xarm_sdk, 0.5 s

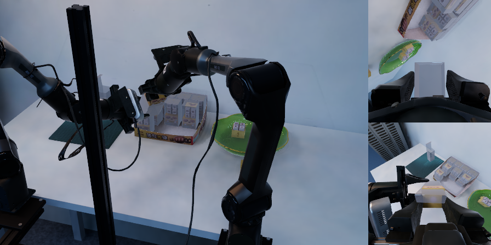R 282 -1 244, 46 52 -72, 72 -69 -4, 39. L 295 50 185, 80 -50 -34, 59 53 62, 47. Camera -732 -358 803, 82 23 -52, 26 -96 0
right.set_servo_cartesian([282.2, -1.4, 243.8, -176.8, -43.6, 43.8])
right.set_gripper_position(332)
left.set_servo_cartesian([294.7, 50.3, 185.2, 118.6, 45.5, 79.2])
left.set_gripper_position(397)

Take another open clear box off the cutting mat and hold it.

right.set_servo_cartesian([284.0, 0.5, 243.5, -176.8, -44.1, 43.8])
right.set_gripper_position(264)
left.set_servo_cartesian([294.4, 49.7, 184.7, 118.6, 45.2, 78.9])
left.set_gripper_position(311)
